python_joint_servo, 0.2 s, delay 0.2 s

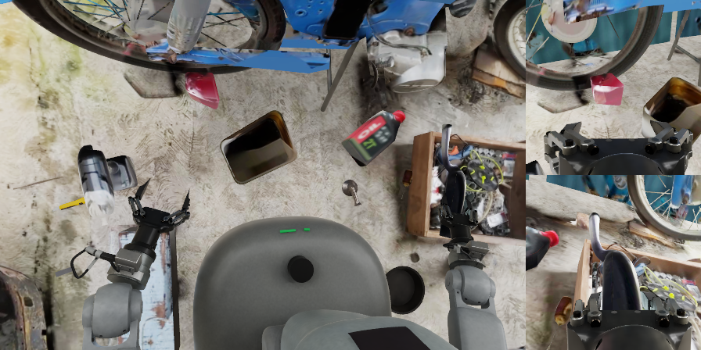R joints -103 76 53 99 6 -7 0, 278 -520 165, 76 -35 -55, -18 -92 34, 54. L joints 113 -65 -51 -115 -22 10 21, 310 331 255, 79 -23 -56, -28 -96 0, 97. Camera 298 201 1021, 5 -13 -99, 0 -99 13
right.servo_j([-1.795, 1.326, 0.919, 1.726, 0.107, -0.130, 0.007])
right.gripper.move(0.054)
left.servo_j([1.979, -1.129, -0.888, -2.010, -0.379, 0.172, 0.364])
left.gripper.move(0.097)

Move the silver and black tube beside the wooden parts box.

right.servo_j([-1.735, 1.323, 0.976, 1.653, 0.239, -0.183, 0.149])
right.gripper.move(0.014)
